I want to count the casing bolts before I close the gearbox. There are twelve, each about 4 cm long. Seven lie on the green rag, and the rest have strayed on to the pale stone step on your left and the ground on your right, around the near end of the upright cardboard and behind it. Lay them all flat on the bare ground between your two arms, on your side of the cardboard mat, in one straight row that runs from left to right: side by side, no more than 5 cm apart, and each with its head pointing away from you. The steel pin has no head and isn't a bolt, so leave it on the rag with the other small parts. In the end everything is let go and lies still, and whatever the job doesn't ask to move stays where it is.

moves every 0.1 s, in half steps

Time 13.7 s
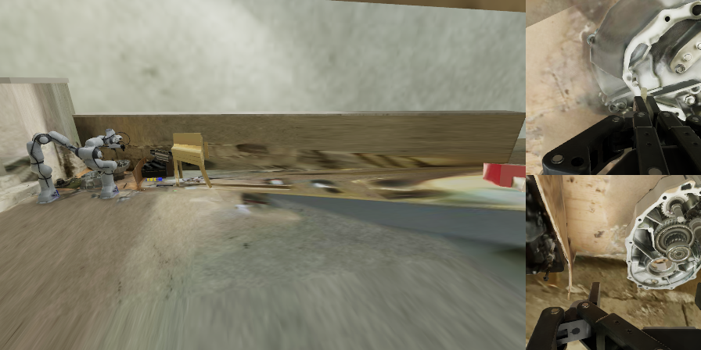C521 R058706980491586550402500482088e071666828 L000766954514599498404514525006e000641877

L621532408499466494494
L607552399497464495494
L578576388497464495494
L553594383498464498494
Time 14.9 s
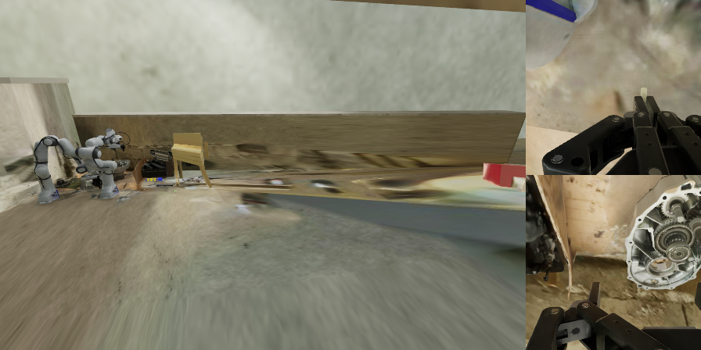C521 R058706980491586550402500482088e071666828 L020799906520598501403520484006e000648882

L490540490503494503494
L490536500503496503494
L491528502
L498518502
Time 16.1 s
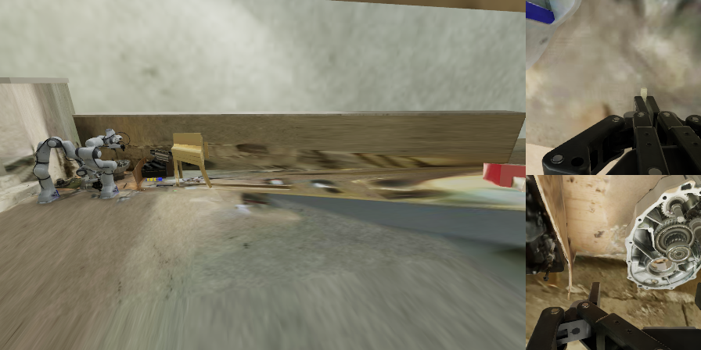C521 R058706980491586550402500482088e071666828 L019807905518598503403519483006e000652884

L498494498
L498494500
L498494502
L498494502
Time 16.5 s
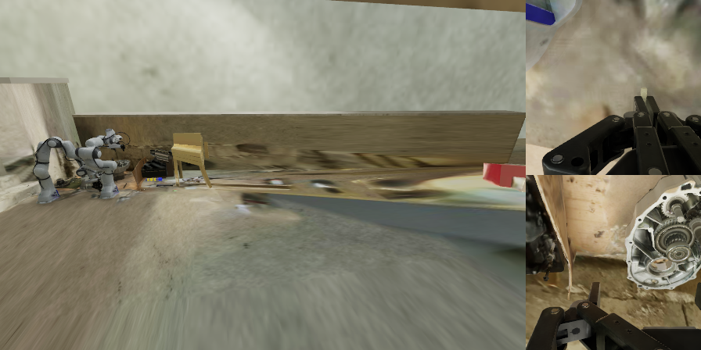C521 R058706980491586550402500482088e071666828 L019807905518598503403519482006e000652884

L498494502
L498494502
L498494500
L498496500
L496498499
L496498499
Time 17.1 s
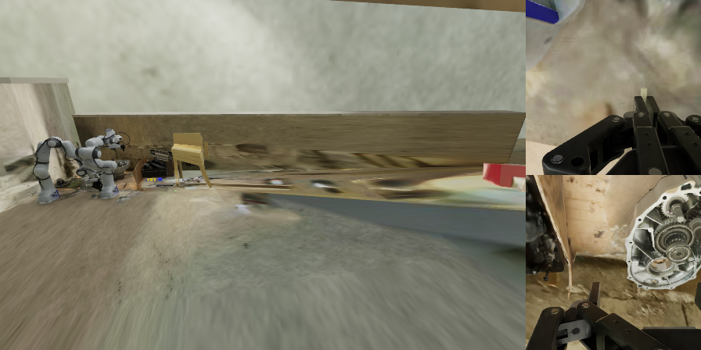C521 R058706980491586550402500482088e071666828 L020806905519598503403519482006e000652884

L494500499
L494500499
L494500499
L494500499
L496500499
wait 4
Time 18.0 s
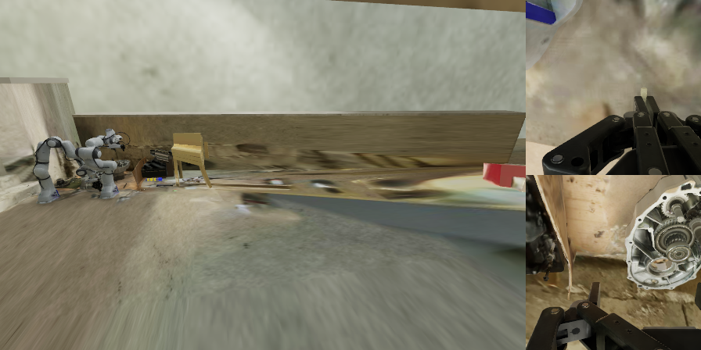C521 R058706980491586550402500482088e071666828 L019806905518598503403519482006e000652884

L500500500500500500514
L500502500500500500511
L500502500500500500511
L500500500
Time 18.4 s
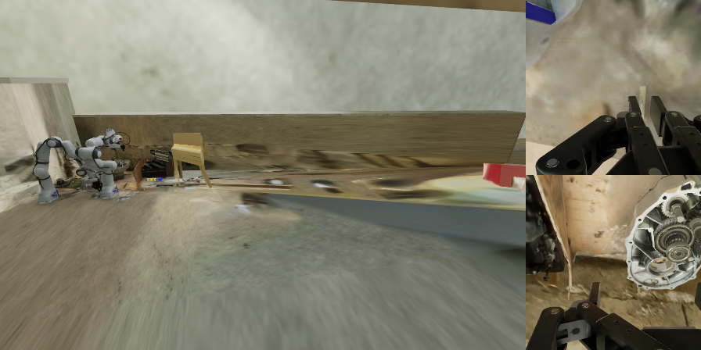C521 R058706980491586550402500482088e071666828 L019806905518598503403519482017e000651883

L500484500
L500470500
L492438506
L483414511
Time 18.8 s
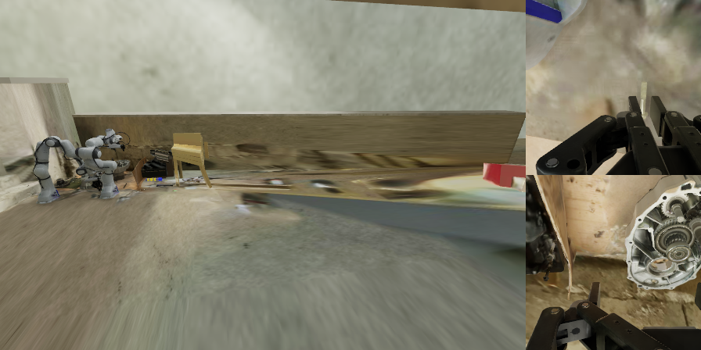C521 R058706980491586550402500482088e071666828 L019802906518598503403518482016e000649882

L448396538503500503500
L417388561505502507500
L393384574505504507500
L389380575503504507500
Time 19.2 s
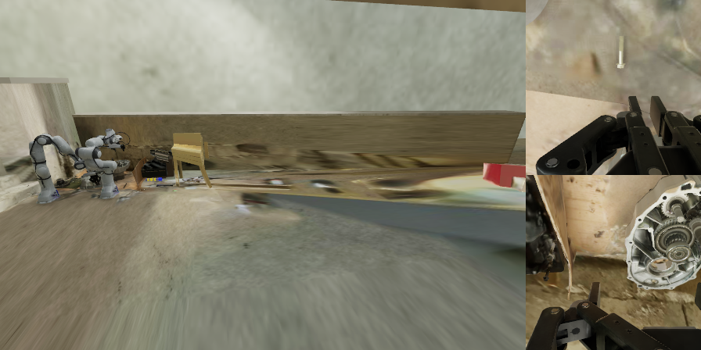C521 R058706980491586550402500482088e071666828 L008787916513599505403514481016e000642873

L387384573501504504500
L390388571501504504500
L387406575
L384420578498502500500
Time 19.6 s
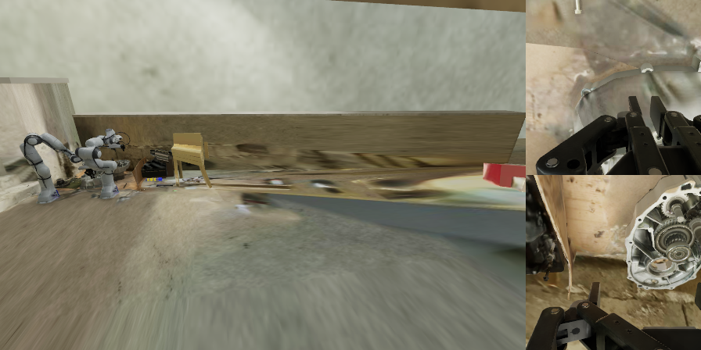C521 R058706980491586550402500482088e071666828 L000771928508599506402509482016e000638860

L381442582496502499500
L379458583
L376476587494502499500
L375486591
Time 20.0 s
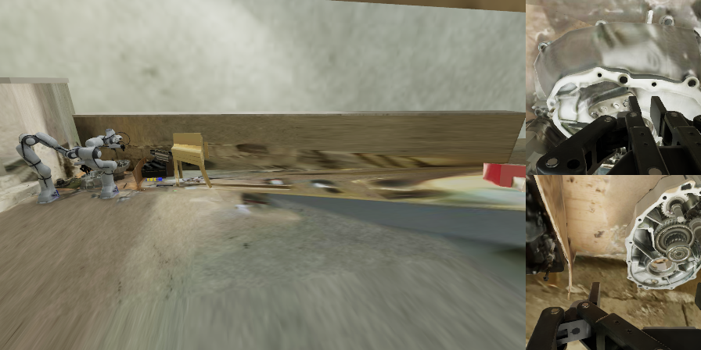C521 R058706980491586550402500482088e071666828 L000765941507600504403507479016e000638855

L370496594498504502500
L370500596498506502500
L370504596498506502500
L369506600497506503500
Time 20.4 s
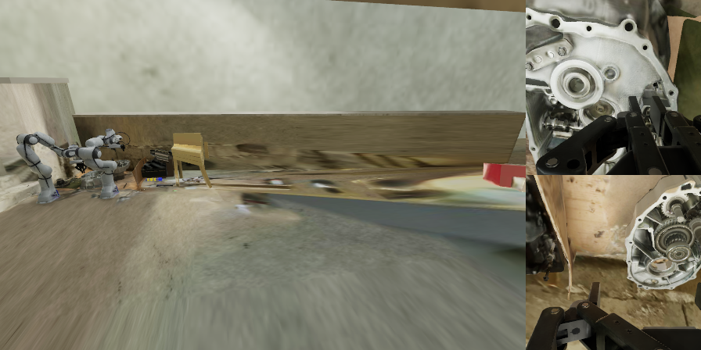C521 R058706980491586550402500482088e071666828 L000765953506600503403506478016e000638856

L368514604497506503500
L366522605497508505500
L364536605495508505500
L361548606495508505500
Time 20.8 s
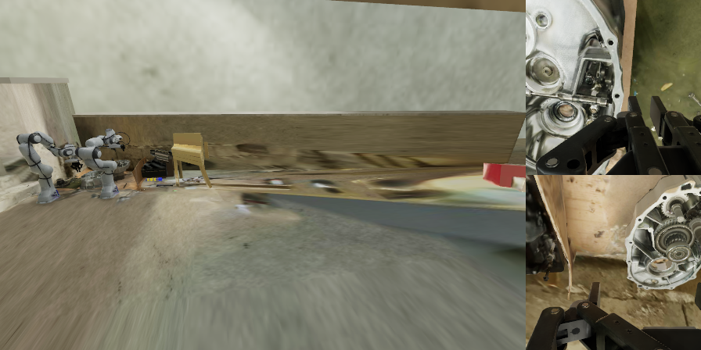C521 R058706980491586550402500482088e071666828 L000766963504600502403505477016e000638863

L364566605495508505500
L364580605496508507500
L377590599498508508500
L389594592499508506500
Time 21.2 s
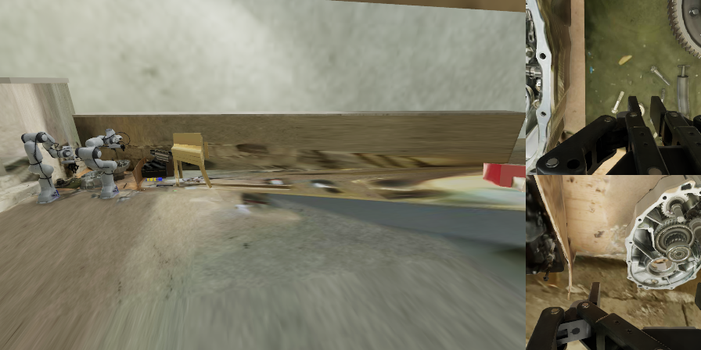C521 R058706980491586550402500482088e071666828 L000775973501600500402501478016e000640877

L410588580499508504500
L426580572500506502500
L450570560
L466562550
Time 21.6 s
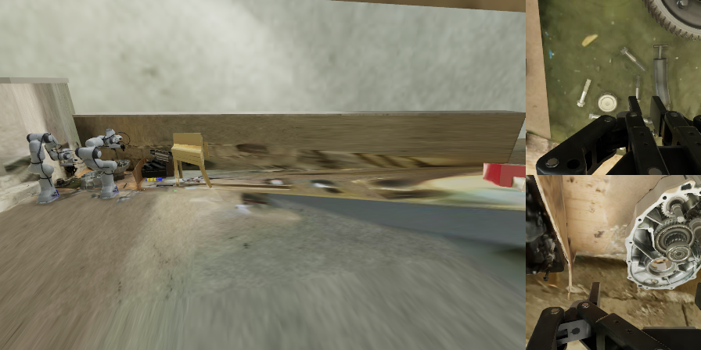C521 R058706980491586550402500482088e071666828 L000784978499600499402498479016e000643890

L483550539502506498500
L493540533503506497500
L499528533503504497500
L501520531505504497500
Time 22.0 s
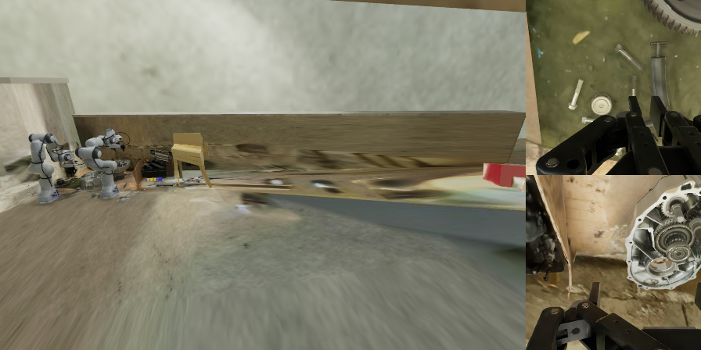C521 R058706980491586550402500482088e071666828 L000788979498600498402498480016e000645894

L501516533505504497500
L501516531505504497500
L502518529505504497500
L501518525
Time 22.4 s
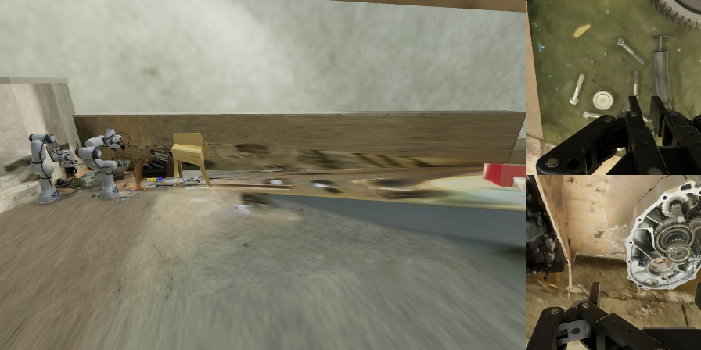C521 R058706980491586550402500482088e071666828 L000788981499600500402499480016e000646895

L500516518
L502510511
L501504506
hold
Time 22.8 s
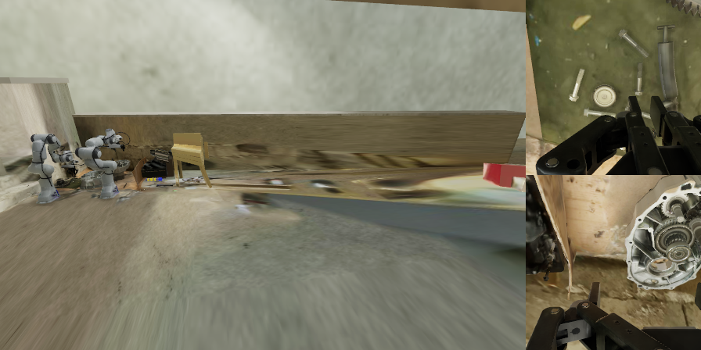C521 R058706980491586550402500482088e071666828 L000791983499600500402499481016e000647898

L500494498
L499492496
L501494494
L501494494
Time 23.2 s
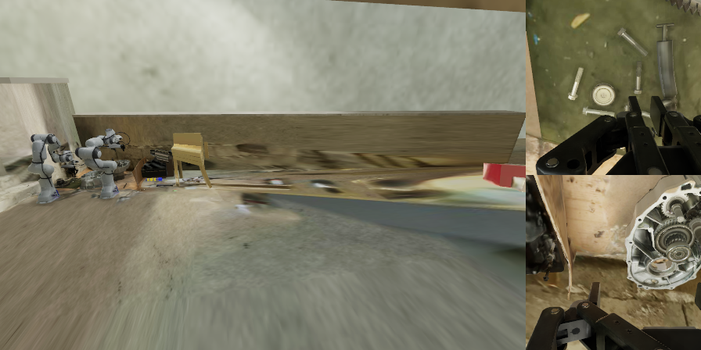C521 R058706980491586550402500482088e071666828 L000791983499600500402499481016e000647899

L503494495
L503494495
L503494495
L503494495
L501494494
L501496494
L502498492
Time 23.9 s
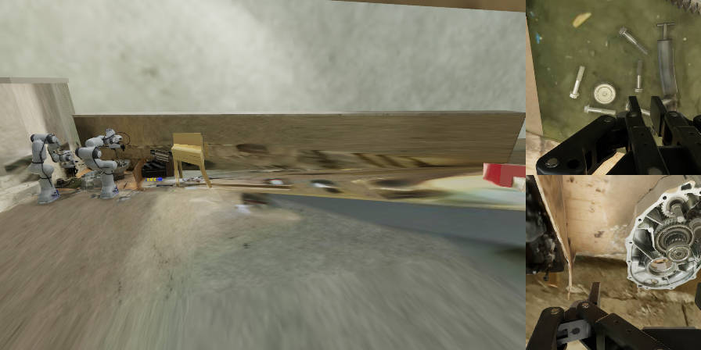C521 R058706980491586550402500482088e071666828 L000790983500600500402500481016e000647898

L501500494
L501500496
hold
hold
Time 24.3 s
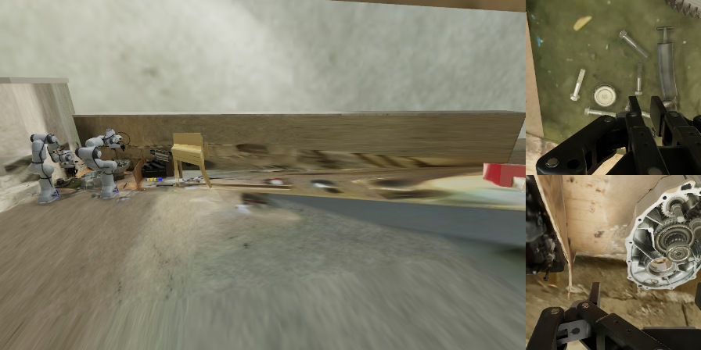C521 R058706980491586550402500482088e071666828 L000790983500600500402500481016e000647897

hold
L498522491
L496538483
L495540485
L494548488
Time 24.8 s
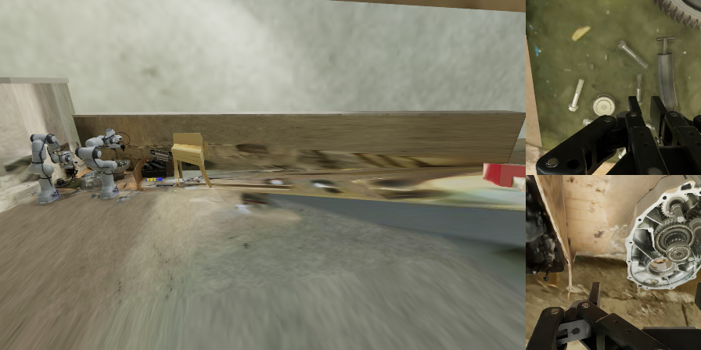C521 R058706980491586550402500482088e071666828 L000792980500600500402500481016e000647898

L493550494
L494548501
L493544505
L494540509
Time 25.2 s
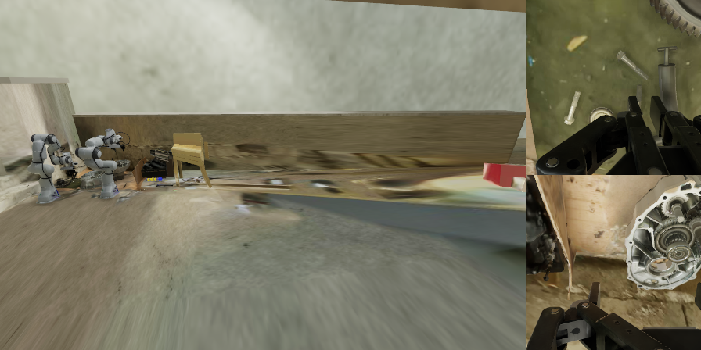C521 R058706980491586550402500482088e071666828 L000796978501600500402501481016e000648899

L493534511
L493530511
L493526513
L493524513
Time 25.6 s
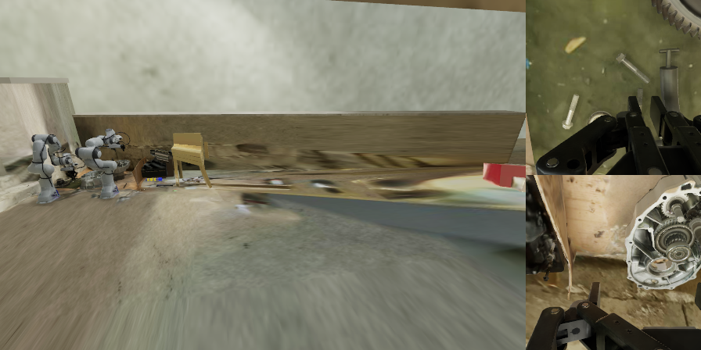C521 R058706980491586550402500482088e071666828 L000798978501600500402500481016e000649901

L495522513
L495522513
L495522513
L493522513
L493522511
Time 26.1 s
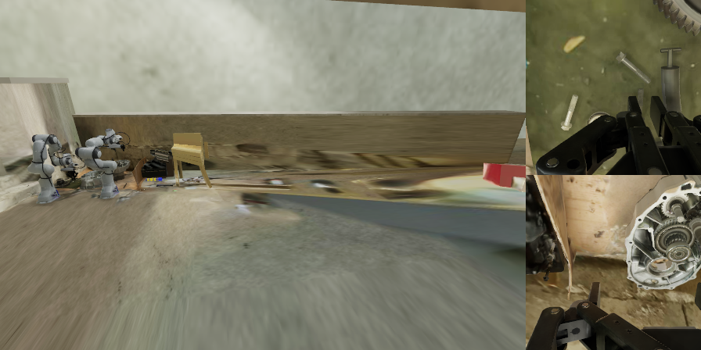C521 R058706980491586550402500482088e071666828 L000800978500600500402500481016e000649902

L495518511
L497512512
L498506508
L499502506
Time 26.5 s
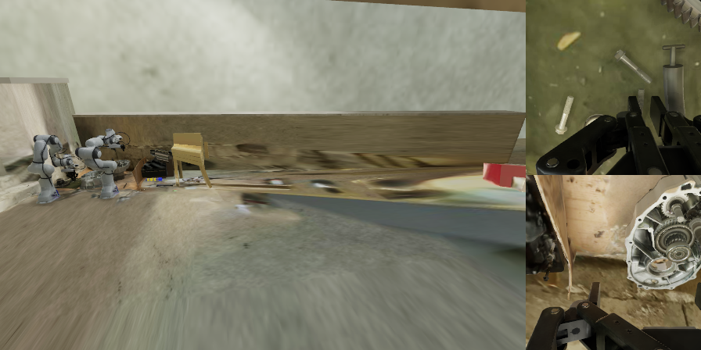C521 R058706980491586550402500482088e071666828 L000802979500600500402500481016e000651905

hold
L500498502
L502500502
L502502502
L502502502
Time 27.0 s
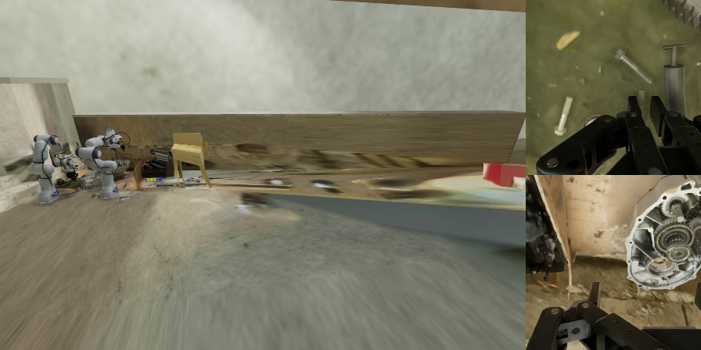C521 R058706980491586550402500482088e071666828 L000803979500600500402500481016e000651905

L500504502
L500504502
L500504502
L500504502
L500504502
L500504502
L500504502
L500504502
L500504502
L500504502
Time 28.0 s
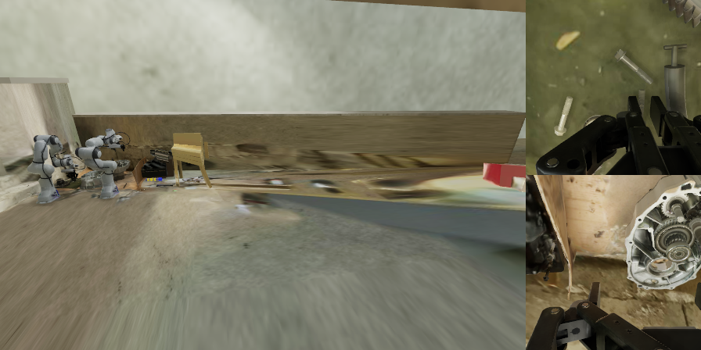C521 R058706980491586550402500482088e071666828 L000803979500600500402500481016e000651906

L500502502500498500483
L500502502500498500483
L502502502500500500484
L508504500
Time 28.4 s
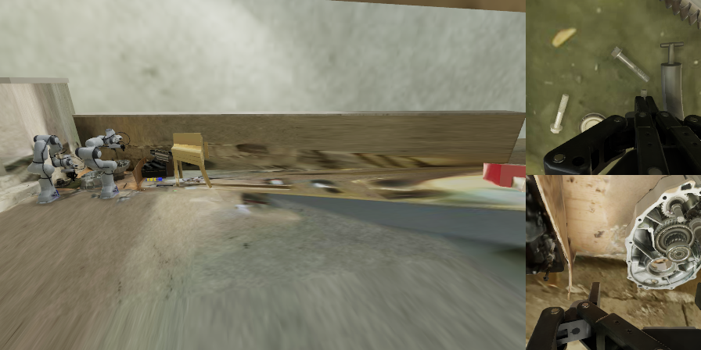C521 R058706980491586550402500482088e071666828 L000803979500600501402500481004e000651906

L508504500
L506504499498500500495
L506486499498500500495
L506468499498500500495
L515436497
L521406497498498502495
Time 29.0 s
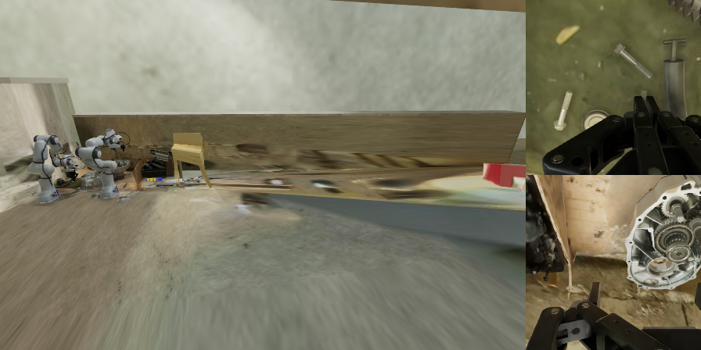C521 R058706980491586550402500482088e071666828 L000802980500600500402500481005e000651904

L557376484499492506495
L588356473499484512495
L615350452499482512495
L628354434500482510495
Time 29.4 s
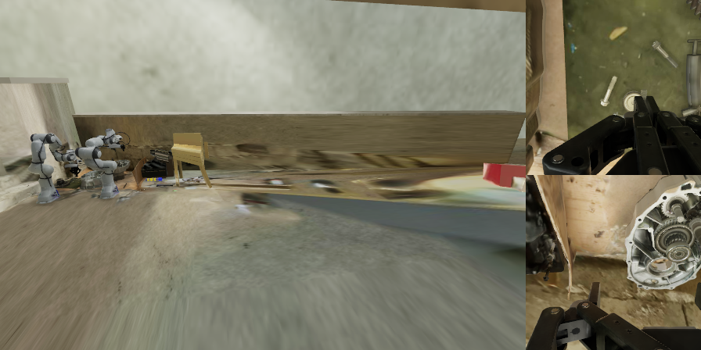C521 R058706980491586550402500482088e071666828 L000786981497600499403496477005e000645893

L626370416500486508495
L620382406503488507495
L617406397503492505495
L619424391503494505495
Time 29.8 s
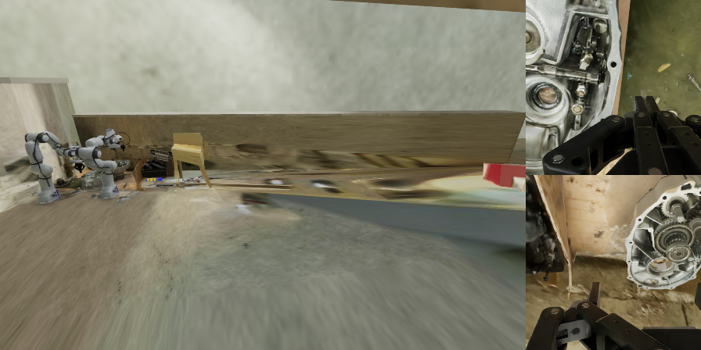C521 R058706980491586550402500482088e071666828 L000771972497600499404496473005e000640876

L620446386501498504495
L621462384502500502495
L621472384502500500495
L621478382500500498495
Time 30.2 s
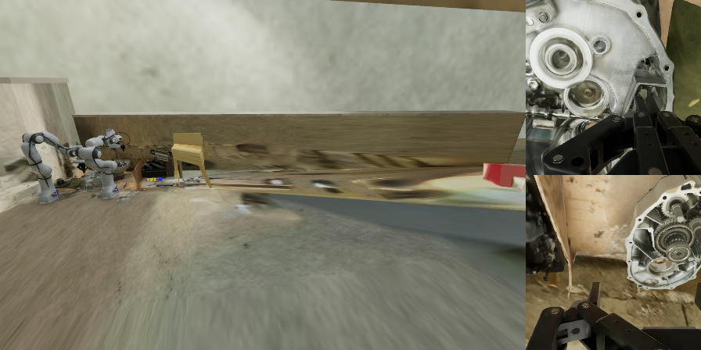C521 R058706980491586550402500482088e071666828 L000768958497600499403496476005e000638867

L621480380499502496495
L619480381499502494495
L617486383499502494495
L616492385499504494495
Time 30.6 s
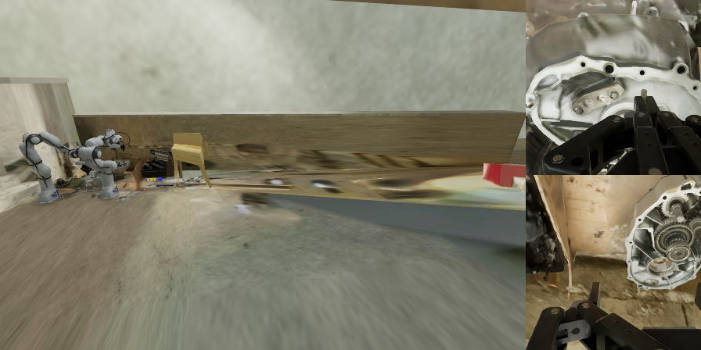C521 R058706980491586550402500482088e071666828 L000768942500600496402499481005e000638862

L615506391501504494495
L615518397501502494495
L611546406501500494495
L610570414501498496495
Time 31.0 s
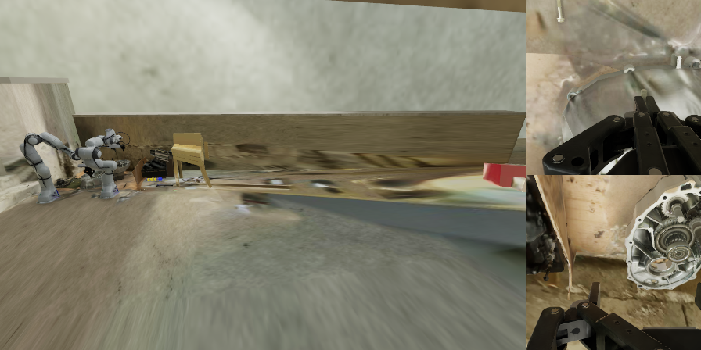C521 R058706980491586550402500482088e071666828 L000771926504600497401504486005e000639862

L604596421502496498495
L599612424502494498495
L590610426502492500495
L581600430503492503495
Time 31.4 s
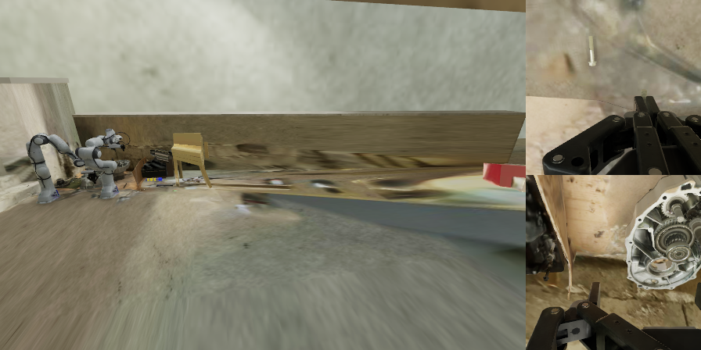C521 R058706980491586550402500482088e071666828 L004787913506600497401506486005e000641872

L566584443505492503495
L556572453507492504495
L535560473507494504495
L519552488507494504495
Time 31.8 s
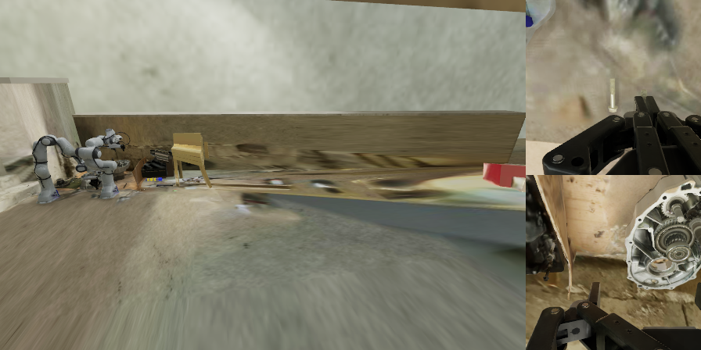C521 R058706980491586550402500482088e071666828 L012800903506600498401505484005e000647880

L505542505506496501495
L499532512506496501495
L496522516506496501495
L495514513506496501495
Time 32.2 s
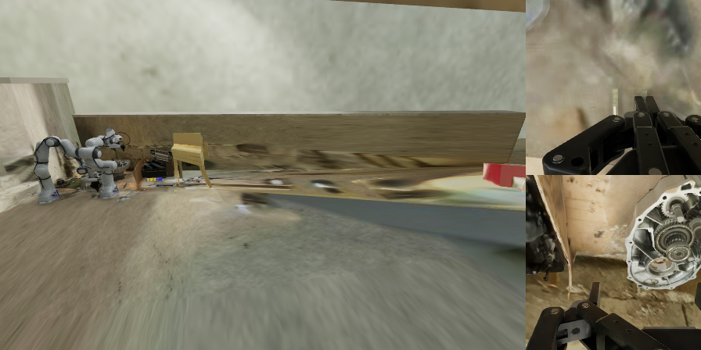C521 R058706980491586550402500482088e071666828 L013806903506600498402505483005e000650884

L498506510508498502495
L496502507508498502495
L496498507505498503495
L496494507505498503495
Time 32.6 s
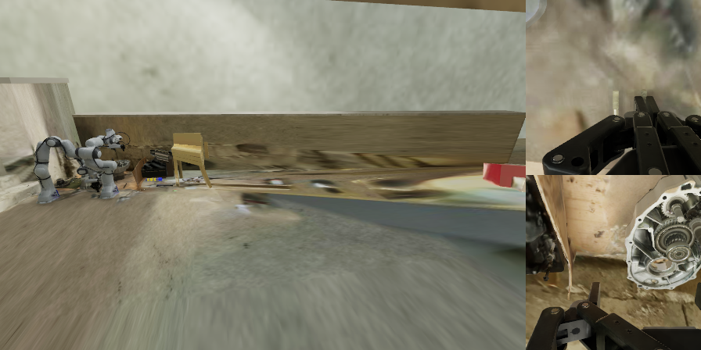C521 R058706980491586550402500482088e071666828 L013807903506600498402506483005e000651885

L496494509506498501495
L494494509505498503495
L494494509505498503495
L494494507
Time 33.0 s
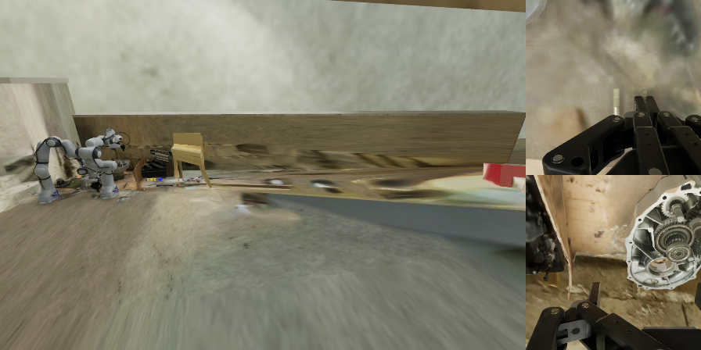C521 R058706980491586550402500482088e071666828 L013807904506600499402505483005e000651885

L495494505
L496494501
L496494501
L496494501
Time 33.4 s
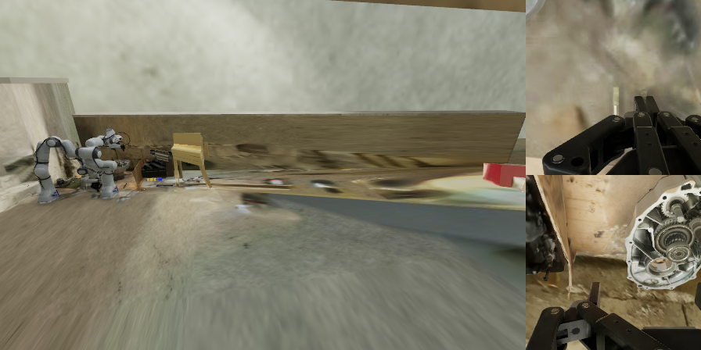C521 R058706980491586550402500482088e071666828 L013807904505600500402505482005e000651884

L498492502
L498492502
L498492502
L498494500
